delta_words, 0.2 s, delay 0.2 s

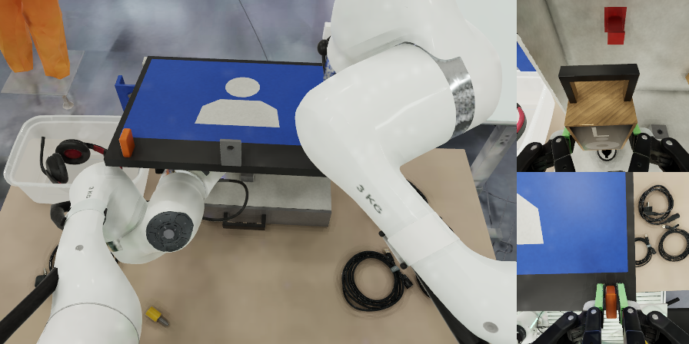R 121 544 433, 1 98 21, 100 1 -7, 14. L -140 807 630, -2 50 87, 100 1 1, 57. Camera 1009, 0 82 58, 100 0 0

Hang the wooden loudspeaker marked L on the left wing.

R close 14 L left 44 up 4 near 46 cw 2 close 41
